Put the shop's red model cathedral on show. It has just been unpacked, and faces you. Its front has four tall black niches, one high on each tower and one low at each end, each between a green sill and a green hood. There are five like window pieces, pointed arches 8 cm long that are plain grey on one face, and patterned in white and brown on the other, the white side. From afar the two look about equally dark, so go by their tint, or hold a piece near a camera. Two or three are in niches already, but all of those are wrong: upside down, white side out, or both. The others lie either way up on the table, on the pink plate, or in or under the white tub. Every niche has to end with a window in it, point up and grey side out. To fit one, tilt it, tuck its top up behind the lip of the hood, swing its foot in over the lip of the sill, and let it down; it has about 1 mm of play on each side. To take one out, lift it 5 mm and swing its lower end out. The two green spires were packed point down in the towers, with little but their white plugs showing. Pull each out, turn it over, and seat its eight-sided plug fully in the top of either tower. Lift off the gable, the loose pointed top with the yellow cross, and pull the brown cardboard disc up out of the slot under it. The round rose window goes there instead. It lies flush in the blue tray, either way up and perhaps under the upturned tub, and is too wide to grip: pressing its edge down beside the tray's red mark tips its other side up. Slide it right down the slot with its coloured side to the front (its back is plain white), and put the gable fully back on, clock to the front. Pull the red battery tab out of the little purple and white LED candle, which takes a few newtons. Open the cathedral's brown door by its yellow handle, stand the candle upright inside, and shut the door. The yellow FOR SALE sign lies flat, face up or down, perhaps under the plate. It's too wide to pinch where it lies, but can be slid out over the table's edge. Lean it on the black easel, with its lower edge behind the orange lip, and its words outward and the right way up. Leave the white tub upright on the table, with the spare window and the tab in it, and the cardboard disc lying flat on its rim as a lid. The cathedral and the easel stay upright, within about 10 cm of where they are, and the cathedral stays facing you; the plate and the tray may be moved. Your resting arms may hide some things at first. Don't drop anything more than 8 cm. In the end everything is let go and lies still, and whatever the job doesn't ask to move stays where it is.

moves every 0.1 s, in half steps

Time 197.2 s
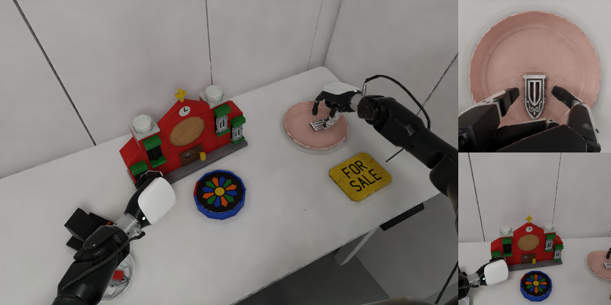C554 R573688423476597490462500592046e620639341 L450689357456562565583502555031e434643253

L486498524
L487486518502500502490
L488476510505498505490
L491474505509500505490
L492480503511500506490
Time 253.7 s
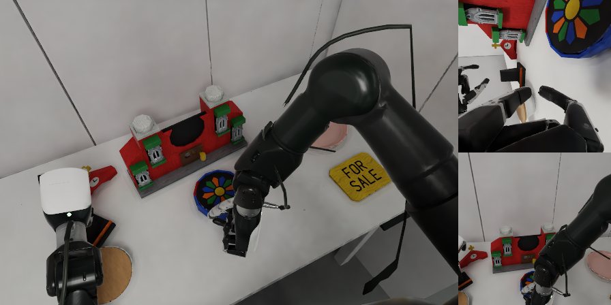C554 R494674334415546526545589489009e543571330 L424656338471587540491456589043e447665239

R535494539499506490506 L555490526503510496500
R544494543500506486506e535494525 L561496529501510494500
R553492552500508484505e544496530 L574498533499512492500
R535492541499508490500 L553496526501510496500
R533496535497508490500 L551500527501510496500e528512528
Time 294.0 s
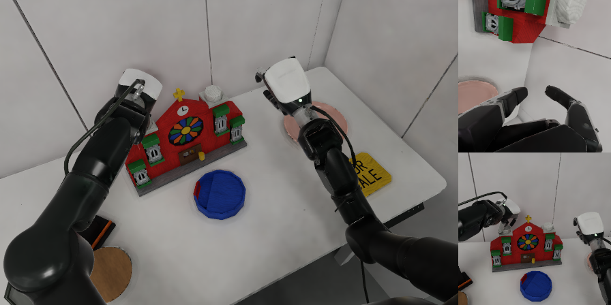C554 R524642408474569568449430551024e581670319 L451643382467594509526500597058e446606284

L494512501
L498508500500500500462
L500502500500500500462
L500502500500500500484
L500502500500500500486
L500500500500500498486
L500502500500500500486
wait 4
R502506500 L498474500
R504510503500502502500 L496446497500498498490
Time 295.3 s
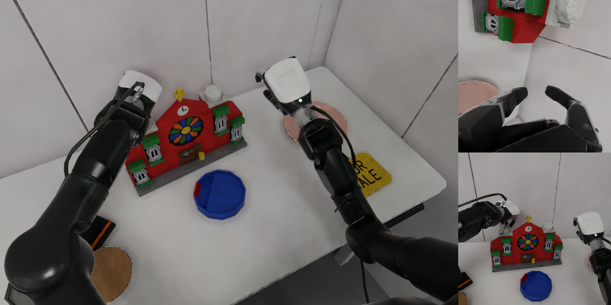C554 R524642408474569568449430551024e581670319 L450644382466594509526500596044e446606284

R502510502 L494426497
R502508500 L496412501
R502504500 L496410501
L492414499
L494416499
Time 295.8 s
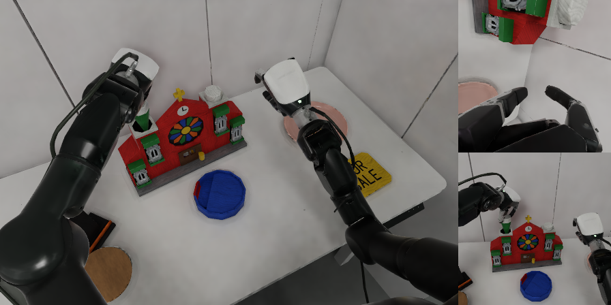C554 R524643408473568568449430550024e581670319 L451628382467594508527501596044e447597285

L496414499
L500422484502498486490
L504432470502496470490
L504444460503496462490
L502450456501498462490
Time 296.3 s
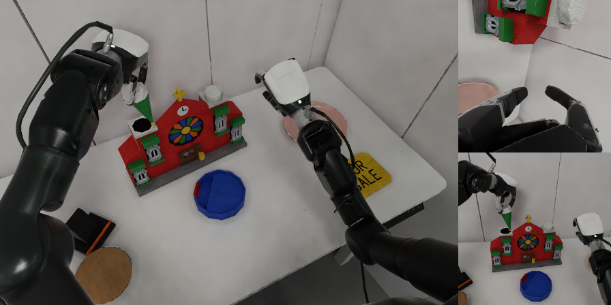C554 R524643408473568568450430551024e580670319 L454615377487599509526495597044e444591282

L512466459501502462490
L517480464501504462490
L525502469504506460490
L530518474503506462490
L533538480501506462490
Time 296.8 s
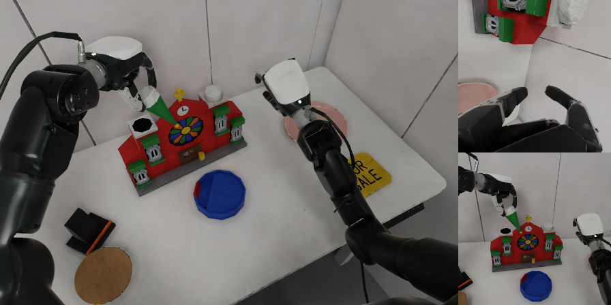C554 R524643408473568568450430551024e580670319 L462613370520597511527484595044e438598276

L536548485502506460490
L540556487504504458490
L544562490504502458490
L542562488504500458490
L540560487504496458490
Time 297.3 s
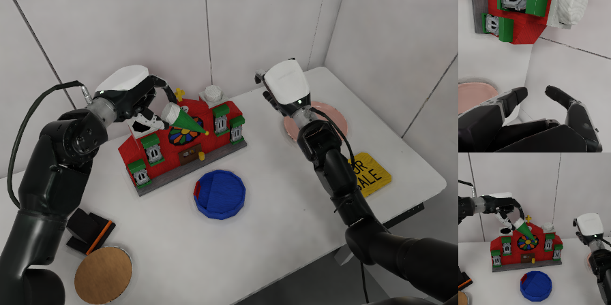C554 R524643408473568568450430551024e580670319 L472624369552584515521470593044e436616272

L540554486504494458490
L540548486502494458490
L539538483504494460490
L539530483504492460490e523590477
R506486473506490503500 L536520485503492462490e525580479
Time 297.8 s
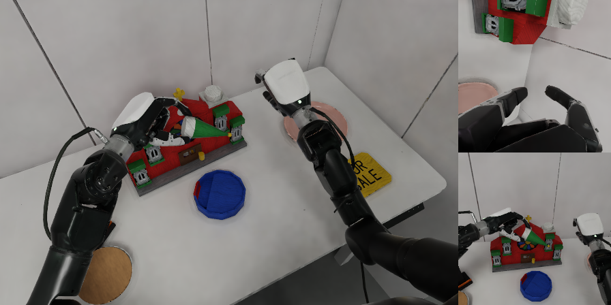C554 R524643408473568568450430551024e580670319 L479632367573565523505463593044e438634267

R510472447513482506500 L536514487505494464490
R515468439520480505500 L532512488504496472490
R517474438518480503513 L532508490504498474490
R516478432514480500513 L533506495504498472490
R514478427514480498508 L533504495506498471490
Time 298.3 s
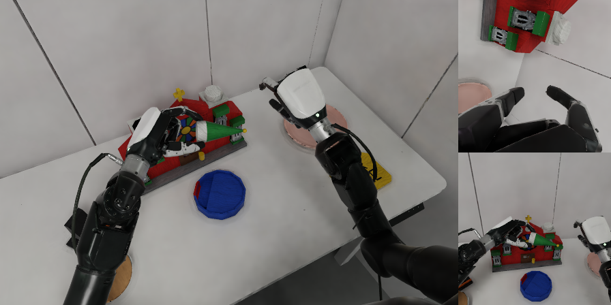C554 R526637395459559570447423535030e589674314 L486634365585545529490459591044e444647264

R513482423512480498513e565508483 L533510497506498471490
R509488421508480499513e567506483 L530514500504498472490
R511490421506482499508 L530516500504498472490e533538493
R503492422503486505514 L524516501506496471490e533538493
R495492421501490510514 L520522503506494473490
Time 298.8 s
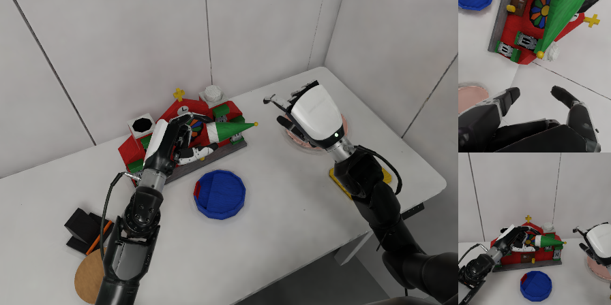C554 R528632376447553567445419520046e600677308 L492637366592520535476458588044e453658262

R489496422496492514509 L518528505504494474490
R465508436496496512505 L516530502502494472490
R444518454497500508500e456518457 L512526502502492470490
R429524460495498505500e447514462 L508528503502492472490
R432528470494498499500 L506528501502490474490
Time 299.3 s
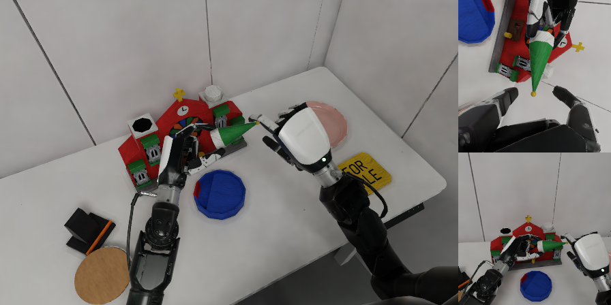C554 R519634364443550565450416521049e594681298 L495644366591502541463462585044e462667260

R442528480495498495500 L502526500501490476490
R453524487495500495500 L500522498501492480490
R463520493495500495500 L500516500502494484490
R471516494 L500510500502496488490
R479512503 L500502500501498492490
